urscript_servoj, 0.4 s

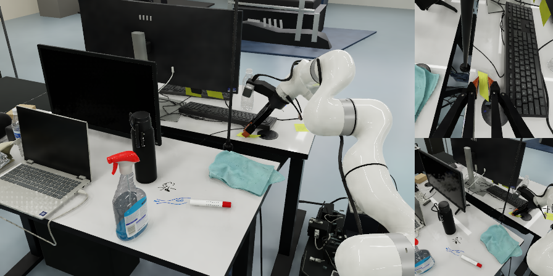R joints -57 -64 -126 -140 55 91, 622 -632 18, 57 11 -82, 20 -98 1, 28. Camera 62 712 803, 43 -76 -49, -87 -49 0
servoj([-0.9883, -1.1114, -2.2055, -2.4424, 0.9606, 1.5923])
rq_move(208)

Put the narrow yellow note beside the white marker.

servoj([-1.0024, -0.9900, -2.0923, -2.4504, 1.0366, 1.5111])
rq_move(255)
